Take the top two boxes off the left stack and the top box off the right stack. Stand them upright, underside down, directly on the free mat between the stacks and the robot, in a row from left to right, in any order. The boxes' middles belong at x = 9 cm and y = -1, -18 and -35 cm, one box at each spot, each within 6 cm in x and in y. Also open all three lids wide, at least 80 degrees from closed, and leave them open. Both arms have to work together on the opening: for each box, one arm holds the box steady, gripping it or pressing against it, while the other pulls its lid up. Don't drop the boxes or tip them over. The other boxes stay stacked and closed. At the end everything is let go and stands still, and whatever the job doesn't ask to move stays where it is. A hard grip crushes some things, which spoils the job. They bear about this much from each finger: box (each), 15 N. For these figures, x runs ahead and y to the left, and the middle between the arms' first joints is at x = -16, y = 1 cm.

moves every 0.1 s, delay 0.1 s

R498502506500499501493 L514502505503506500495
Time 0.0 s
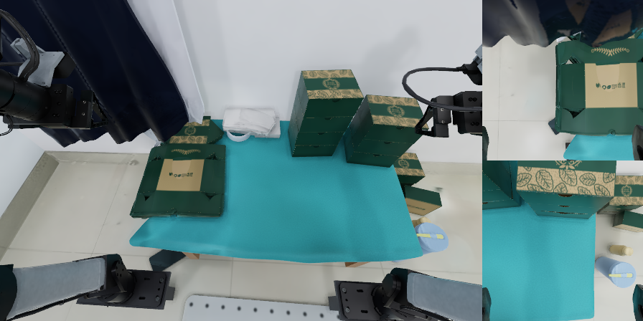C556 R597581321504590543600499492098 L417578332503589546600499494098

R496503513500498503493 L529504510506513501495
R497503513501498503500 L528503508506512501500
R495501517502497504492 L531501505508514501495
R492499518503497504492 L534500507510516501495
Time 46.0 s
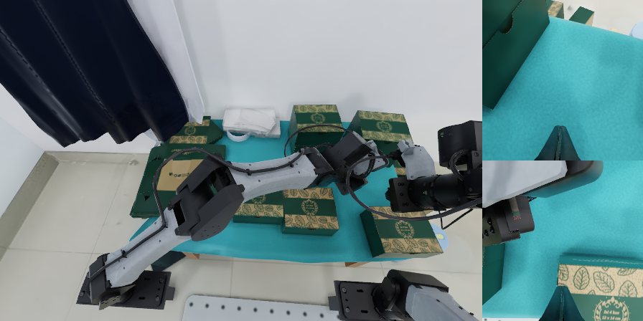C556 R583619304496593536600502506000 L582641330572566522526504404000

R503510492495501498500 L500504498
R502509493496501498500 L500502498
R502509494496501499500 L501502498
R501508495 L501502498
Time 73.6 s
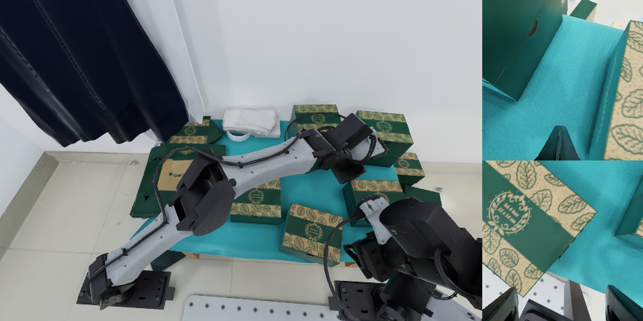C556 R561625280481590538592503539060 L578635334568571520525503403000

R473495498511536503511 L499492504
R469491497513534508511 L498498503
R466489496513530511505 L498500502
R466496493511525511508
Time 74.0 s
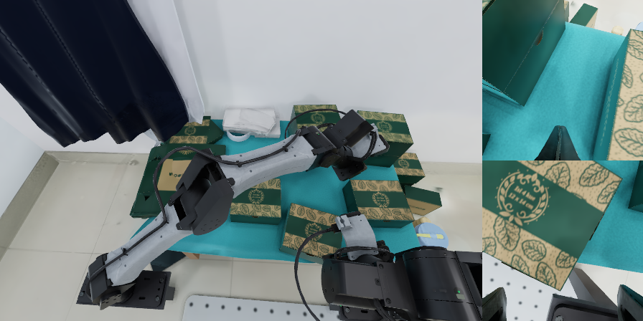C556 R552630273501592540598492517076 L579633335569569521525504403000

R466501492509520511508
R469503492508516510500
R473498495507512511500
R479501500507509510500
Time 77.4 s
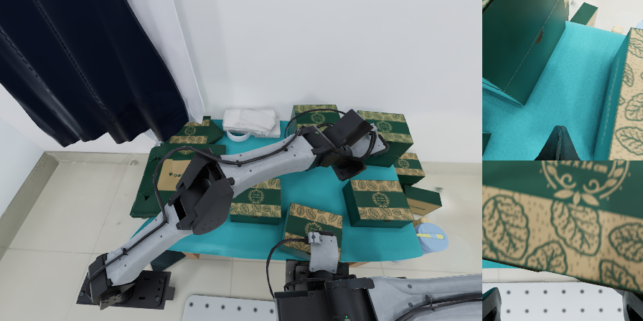C556 R538646273504588548600500492084 L579633335569570520524504403000

R507499520
R507500520500498498500
R507500521500498497500
R506500522500498497500
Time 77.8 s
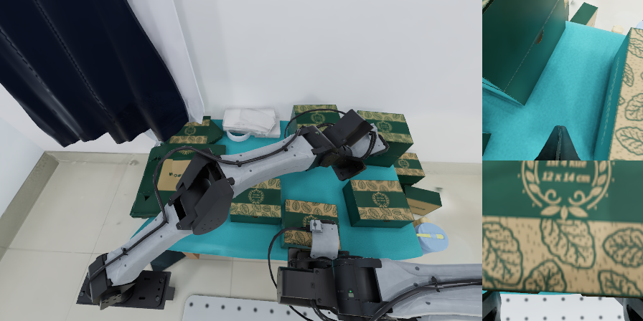C556 R540646278503588548600501491084 L579633335569570520524504403000

R505500522500497497500
R505500522500497497500
R504500521499497497500
R504500519499497497500
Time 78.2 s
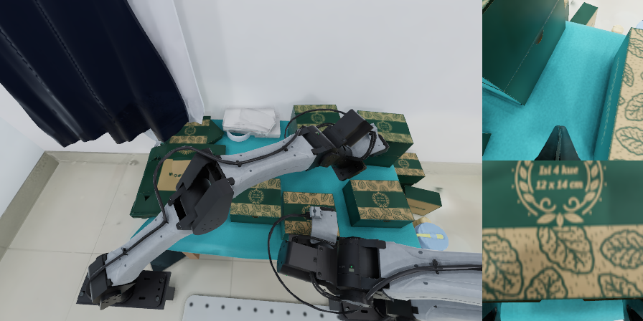C556 R541646287504587549600501491084 L579633335569570520524504403000

R503501515498497498500
R502502511497497498500
R501502503497497499500
R500502496497498499500
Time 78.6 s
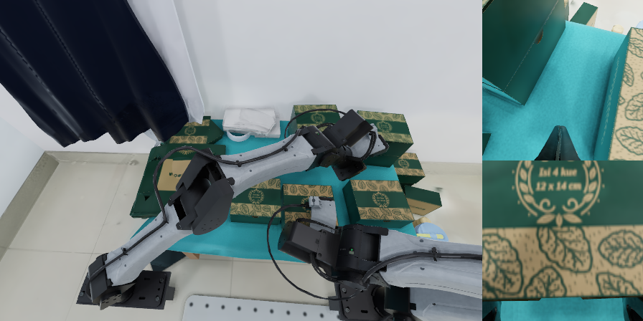C556 R542646292504587549600499492084 L579633335569570520524504403000

R499498487
R499493480
R500475481499501502490
R499457488500503505490
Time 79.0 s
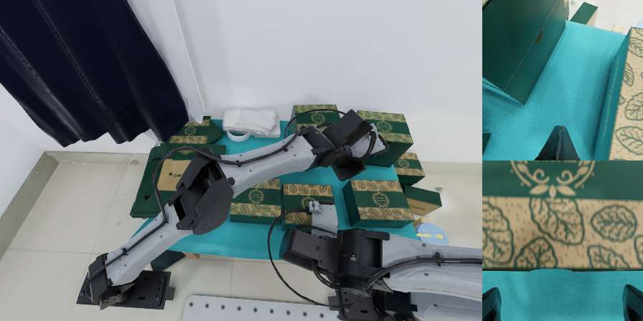C556 R544645287507588547600494496082 L578633335569570520524504403000

R503448498500503508477
R511450503500501509481
R523466505497498506472
R528477507495496505481
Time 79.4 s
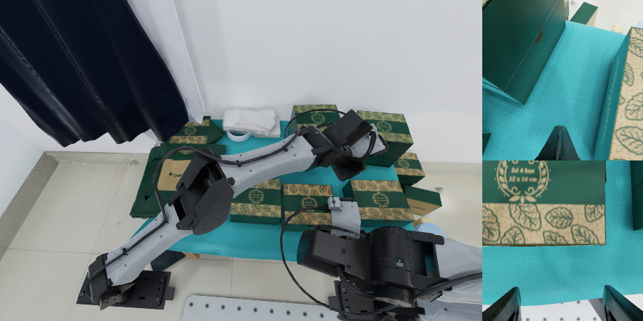C556 R550632285506588547600496494052 L578633335569570520524504403000

R523486505495493503491
R526491503494490501482
R531496501492489499482
R528499499492488498492
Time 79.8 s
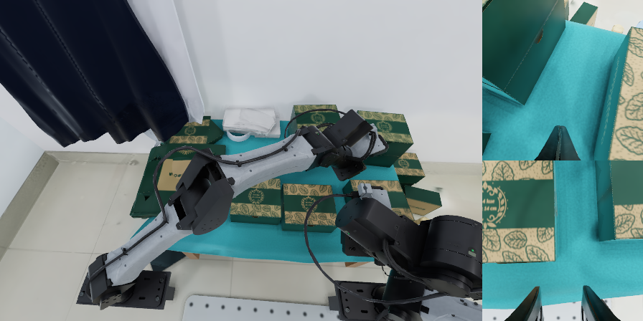C556 R562627288503589545600501492025 L578633335569570520524504403000

R525506498491485498487
R523512498490484498487
R521513498490484500495
R507508498493483502500
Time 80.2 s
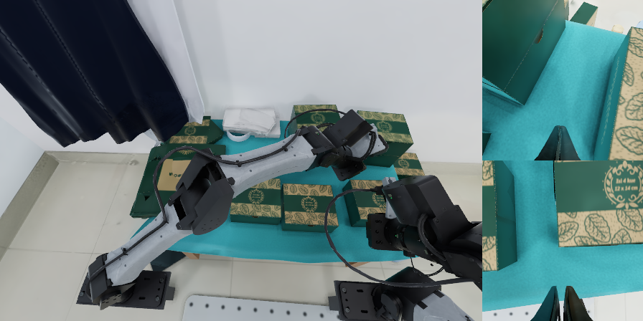C556 R575628289505592540600499492006 L578633335569570520524504403000

R501508499496484503493
R500510500497487504493
R502511500497490503500
R501509500498491504500
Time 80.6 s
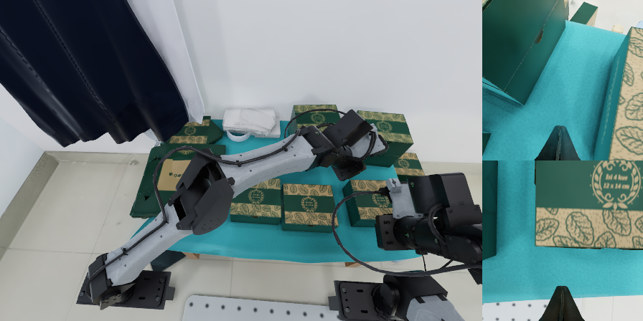C556 R579631289502593536600497500000 L578633335569570520524504403000

R499508501498493504500
R499507501498494504500
R498507501498495504500
R499507500498496504500
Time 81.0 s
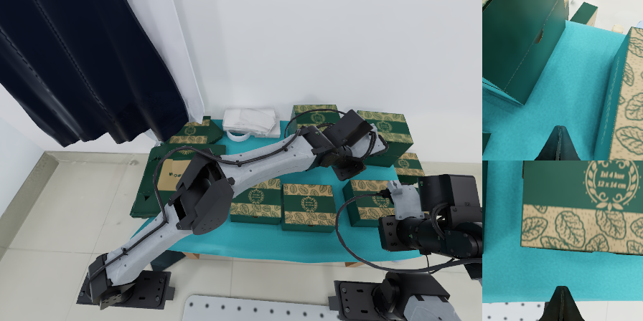C556 R582633289502594535600497504000 L578633335569570520524504403000

R499507500498496504500
R497505501498497504500
R495503501499497505500
R494502501499498505500
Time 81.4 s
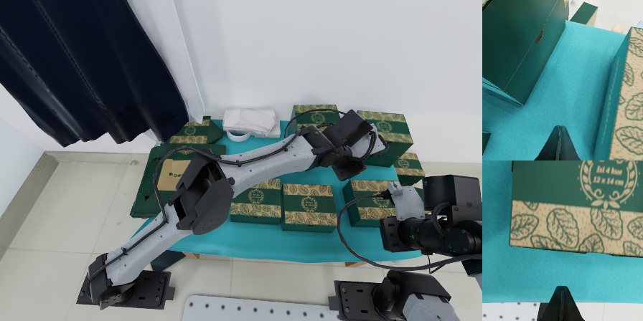C556 R583635289501594534600497506000 L578633335569570520524504403000

R494501501499498505500
R494501501499498505500
R494501501499499505500
R495500501500499504500
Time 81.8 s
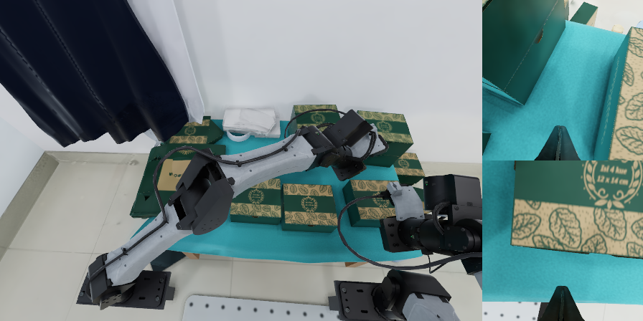C556 R583635289499594533600498507000 L578633335569570520524504403000

R497499501
hold
hold
hold
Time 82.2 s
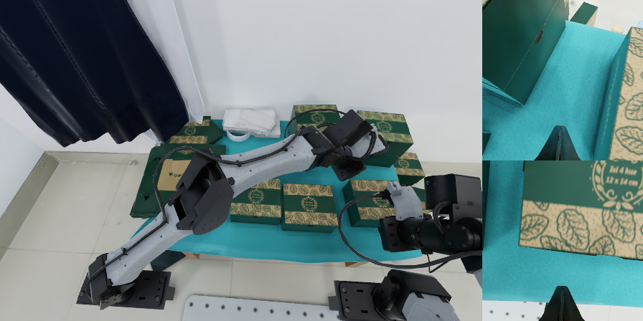C556 R582635289496594534600501508000 L578633335569570520524504403000

hold
hold
R500509503 L500508497500502500500
R500518505500499499500 L499516494500504501500
R499523506 L499520490500504501500
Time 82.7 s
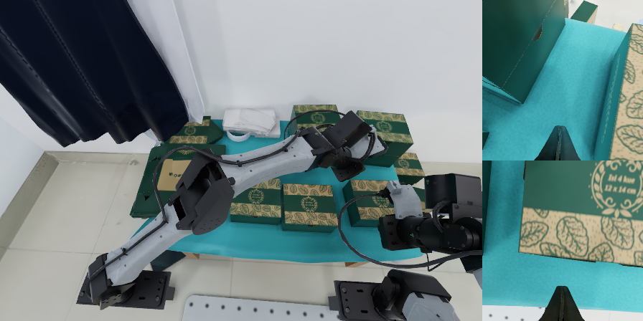C556 R582636291496593536600501508000 L578635335568570520524504403000

R499522508497499500500 L501517488500504500500
R499513510 L502506488501503499500
R499508509497499500500 L504497488501503498500
R499504509 L505490489501503497500
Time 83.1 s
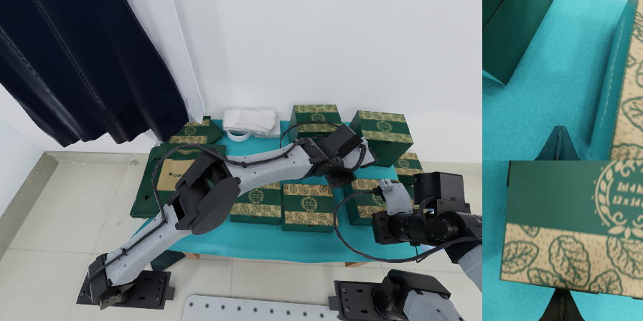C556 R582641295496594534600501508000 L576644333566573518522504403000

R499501511 L506489488502502497500
R498497509 L507491489501502497500
R498494507 L507495489501502498500
R499491506 L506496492
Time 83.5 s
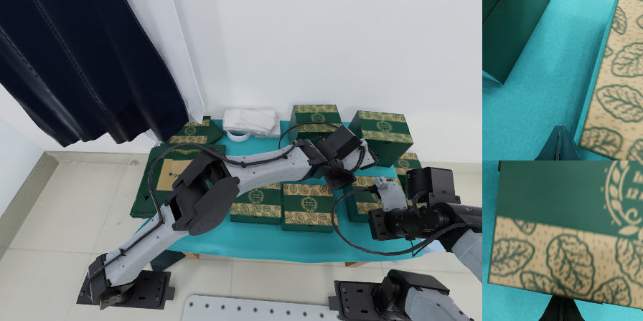C556 R582644296495595530600502509000 L576644332567572518522504402000

R500489506503500499500 L505497493
R500486506503500499500 L506496493
R500483506503500499500 L506495493
R500480507504500498500 L506494493
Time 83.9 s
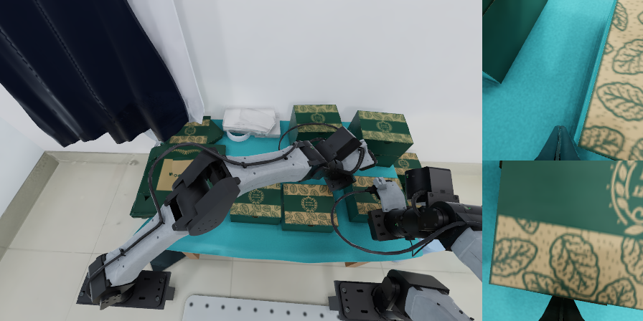C556 R582644295495596529600503509000 L576645332567572518522504402000

R500479509504500498500 L506494493
R500481508504500498500 L506494493
R501484508504501499500 L505495493
R501487507504501499500 L504495494
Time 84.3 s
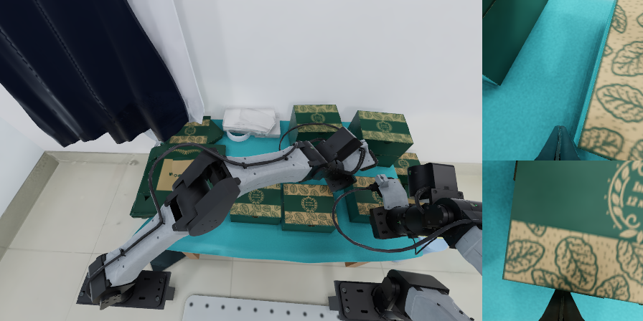C556 R582641296494596529599503510000 L576644332568571518521504402000

R501487508504501499500 L503496495
R501487508504501499500 L503497496
R501487508504501499500 L502498496
R501489508504500499500 L502499496
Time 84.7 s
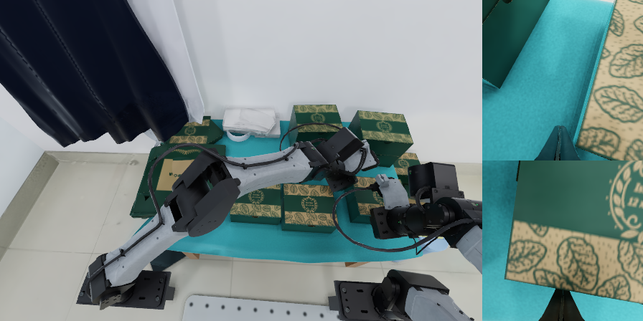C556 R582641296495596529600503509000 L577643332568571518521505402000

R500492506504500499500 L502499496
R499494505503500499500 L502500495
R499496504 L502501494
R499497503 L502501494
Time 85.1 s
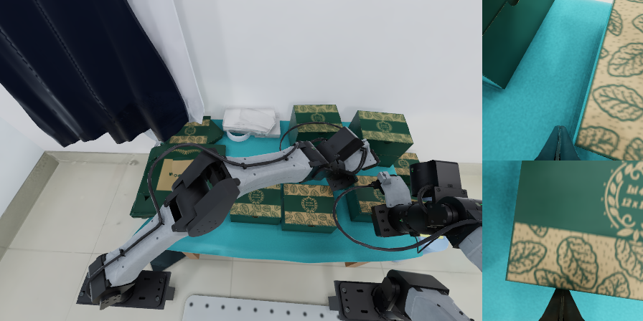C556 R582639297497595531600501508000 L577643332568571520523506403000

R499498503 L502501494
R499498502 L502500494
R499498502 L502500494
R499498502 L502500494
R499499502 L502501495
R499499502 L502501494
R499499501 L502500494
L502500495
L502500495
L502500495
L502500495
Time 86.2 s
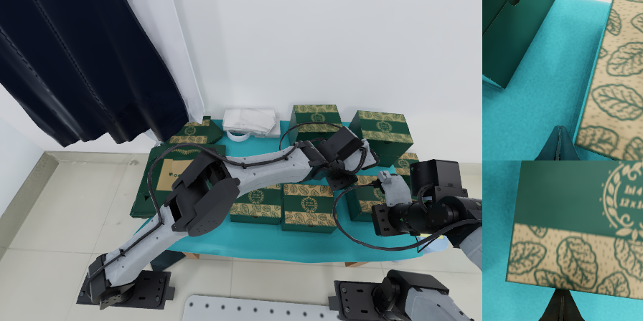C556 R583639297497595531600500508000 L577643332568571520522506403000

L502500495
L502500496
L502500496
L502500496
L502500496
L502500496
R499494502 L502500495
R499488502 L503500496
R499484504 L503500496
R499485504 L503500496
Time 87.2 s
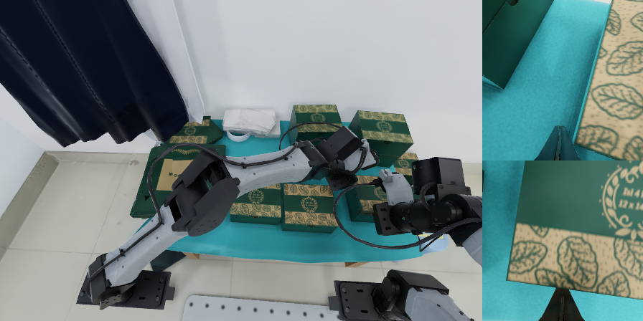C556 R582636297497595531600500508000 L577643332568571519522505403000

R499489503 L504500496
R500495502 L504500496
R500497501 L504500496
R500498500 L504500496
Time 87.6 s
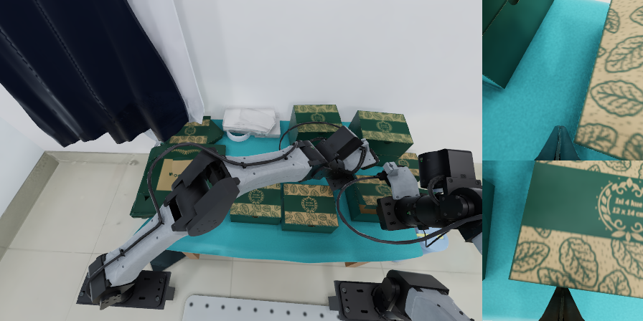C556 R582631299497594534600500509000 L576643332568571519522505403000

R500497500 L504500496
R499499499497500501500 L504500496
R499501497496500501500 L504500497
R499505495496500501500 L504500497
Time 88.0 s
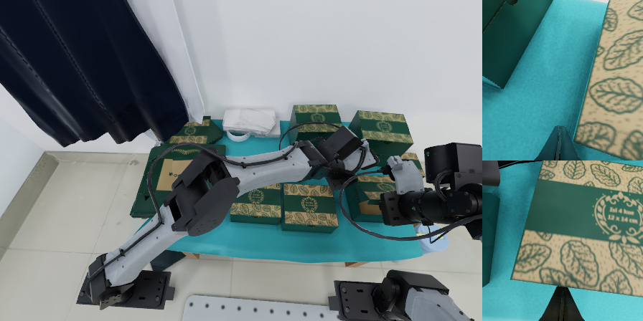C556 R583627301497593537600499509000 L577643332568571519522505403000

R499508495495500501500 L504500498
R499510494495500501500 L504500499
R499510494495500501500 L504501499
R499510494495500501500 L504501499
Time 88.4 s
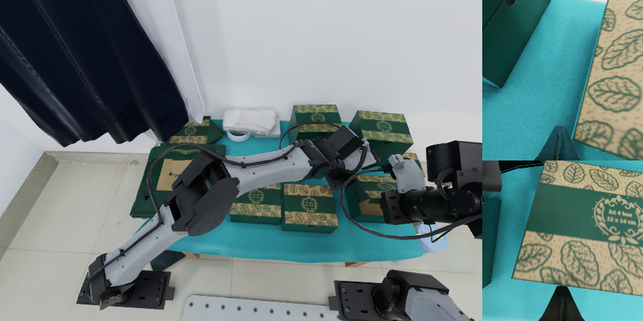C556 R583626301497593537600499509000 L577643332568571518521504402000

R499510494495500501500 L504501499
R499510495495500501500 L503502500
R499509495496500501500 L502503500
R499508495497500501500 L502504500
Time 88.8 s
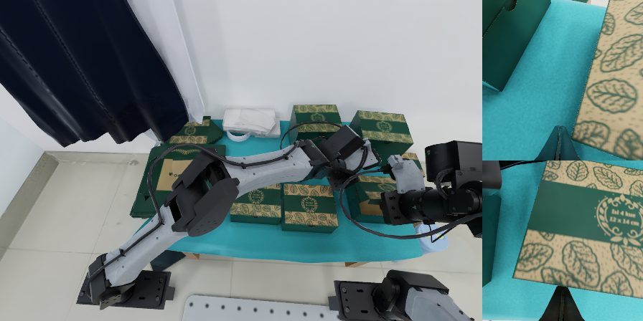C556 R583627301497593536600500509000 L577642332568571518521504402000

R500507495497500501500 L501505500
R499507495497500501500 L501505500
R499507496497500501500 L501505500
R499507496497500501500 L501504500
R499507495497500501500 L501504500
R500507496497500501500 L500505500
R500507496497500501500 L500505500
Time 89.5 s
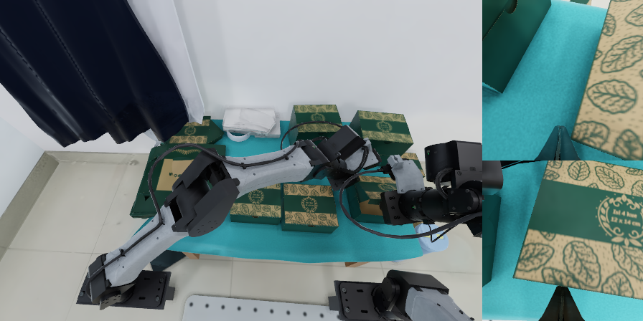C556 R583627301497593536600500509000 L577642332569570518521505402000

R499507496497500501500 L500505500
R499507496497500501500 L499505500
R500507496 L499505500
R500507496 L499505499
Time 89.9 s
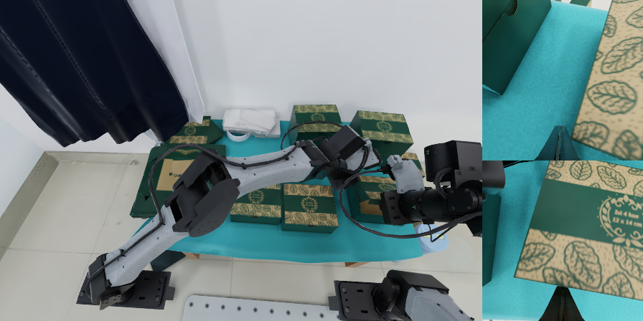C556 R583627301497594535600500509000 L578642332569570519521505402000

R500506496 L499505500
R500500498 L498505500
R499496500 L498505500
R500491502 L498505501
R501489504 L497505502
R502488506 L497506503
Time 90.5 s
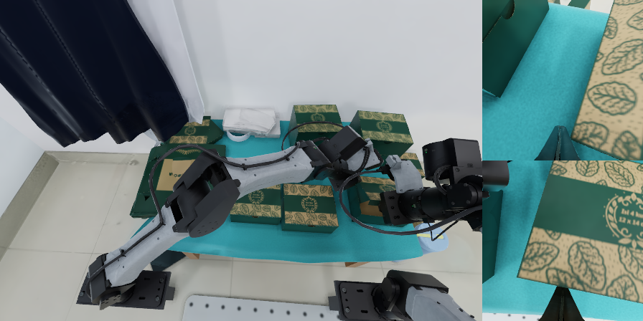C556 R582627300495595531600502509000 L578641331569570518521505402000

R502488506 L496506503
R502487507 L496505503
R502487507 L496505503
R502487507 L497505504
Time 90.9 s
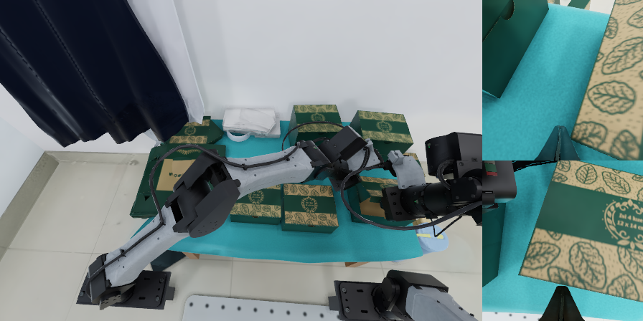C556 R582624301495595532600502509000 L579641331570569518521505402000

R502489506 L497505503
R502493503 L497505503
R502496501 L497505503
R502497501 L497505503
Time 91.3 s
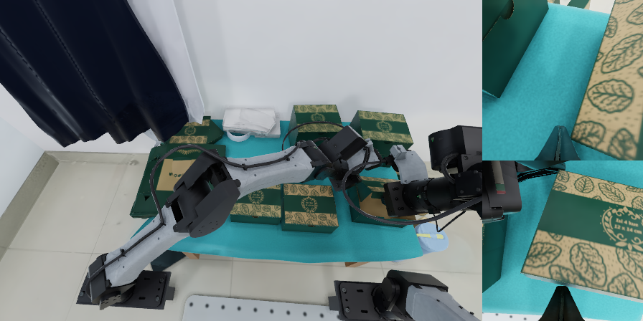C556 R582622303495594533600502509000 L579641331569570518521505402000

R502497501 L497504503
R502497501 L497504503
R502498500 L497504503
R502500499 L497504503
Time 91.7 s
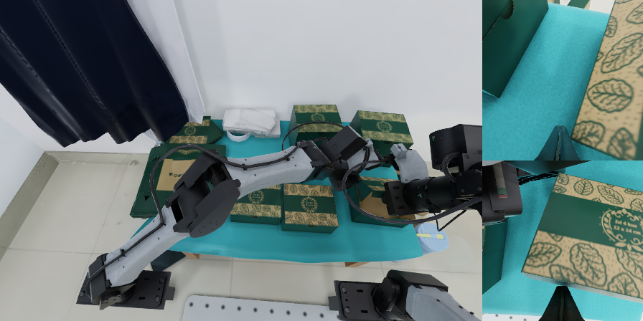C556 R582622303495594533600502510000 L579641331569570518521505402000

R502500499 L497504503
R502500499 L497504503
R502500499 L498504503
R502501499 L498504503
R502501499 L498504503
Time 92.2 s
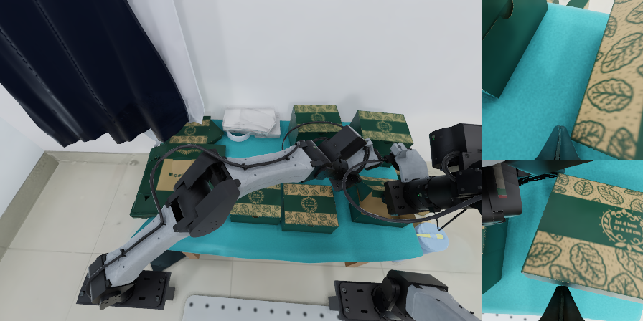C556 R582621303495594533600502510000 L579642331570570518520504402000

R502501499 L498503502
R501501499 L498502502
L498502502
L498502502
L498502502
L498502502
L498502502
L498502502
L498502502
L498502502
L498502502
L498502502
R500499499 L499501503
R500497498 L500500505
R500494496 L500495508
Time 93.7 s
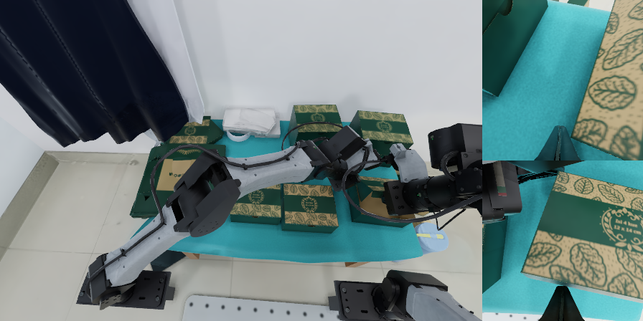C556 R582622303495595532600502510000 L578642331569570517520504402000

R499492494 L502486513
R498487492 L508468524504494492500
R498483490 L515456534507489487500
R504485490507500501500 L501447531507489487500
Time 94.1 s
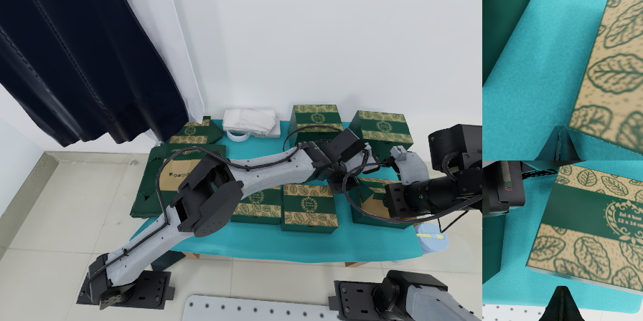C556 R582621300496596529600502509000 L578646330567573514518502402000

R511490490510501501500 L484439526507490489500
R511496490509500501500 L474440522506491492500
R503502492504497502500 L484432524507491490500
R497507494500496503500 L495430529508491488500
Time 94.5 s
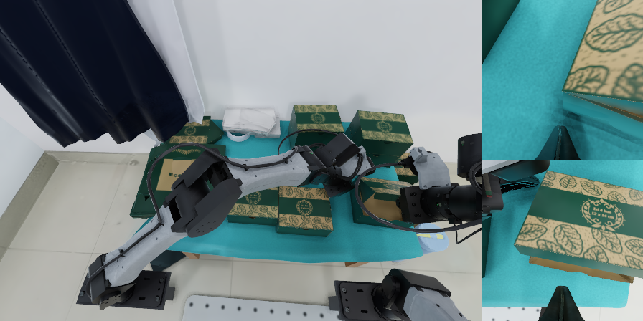C556 R586616298499592539600499505000 L575647328567573514519501402000

R502510493502496503500 L487435520508491489500
R509513489505496503500 L477439508507491491500
R507512489506495503500 L477438507507492491500
R504512492507492503500 L484438501508492491500
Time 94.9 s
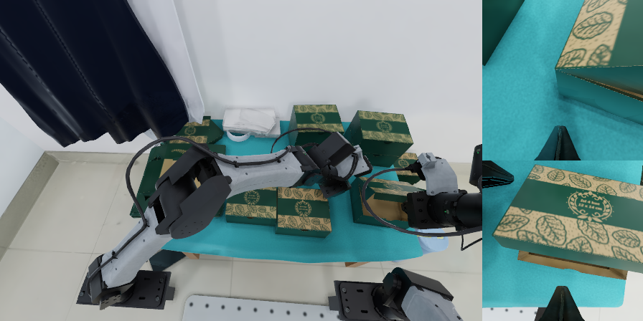C556 R590618296499591541600499503000 L570643326568572514519501402000

R504514494508490504500 L490443490508492491500
R503515495507490504500 L494447489507493492500
R502515496508487503500 L495445487507492491500
R502515498509486503500 L494446487507492491500
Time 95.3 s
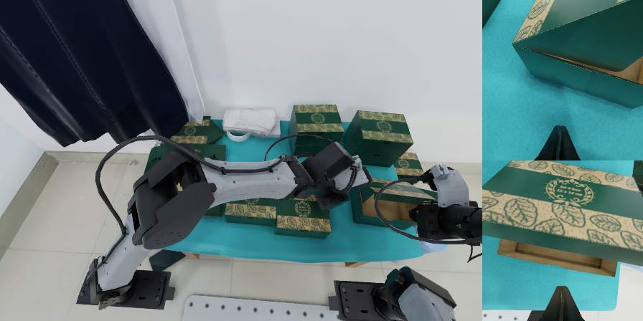C556 R595622294497589546600501505000 L566640316568572514517502402000

R500513498508487503500 L494447493507491491500
R500514499509487503500 L500448491508490490500
R501514499509487503500 L503450493508488489500
R501514499509488503500 L504454493507487489500
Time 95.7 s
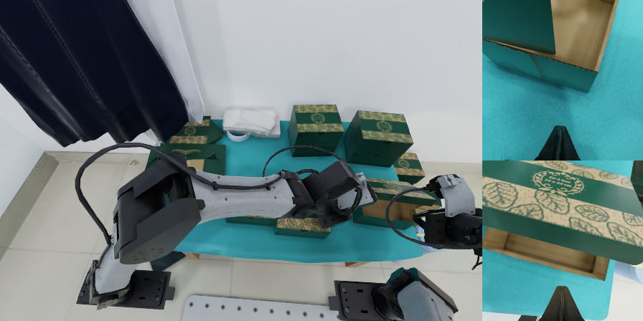C556 R598625292494586551599501511000 L564639304568573513516504401000

R497509501508490502500 L504453505507487489500
R496507502508491502500 L507454513506486489500
R496507501507493503500 L509454516507485488500
R497508500507494503500 L511455515506485487500
